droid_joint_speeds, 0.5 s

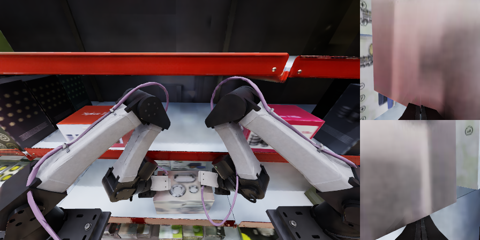R joints 46 155 25 77 15 -48, 232 -133 159, 59 23 -78, 81 -9 58, 0. L joints -45 157 24 79 -12 50, 224 137 153, 55 -26 -79, -83 -6 -56, 0. Camera -94 29 691, 85 -1 -53, -1 -100 1

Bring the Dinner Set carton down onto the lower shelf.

[-0.02, 0.02, 0.00, -0.04, 0.03, -0.02, 1.00, 0.01, 0.01, 0.00, -0.06, -0.06, 0.00, 1.00]
